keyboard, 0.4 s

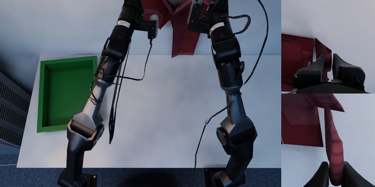R 229 556 517, 7 29 95, 3 -96 29, 12. L -5 550 552, 28 3 96, 0 -100 3, 11. Camera 1063, 0 93 36, 100 0 0

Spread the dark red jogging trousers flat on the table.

R> a6 f22 s38 k6 j1 x12 L> a6 f24 s34 k11 j2 x11
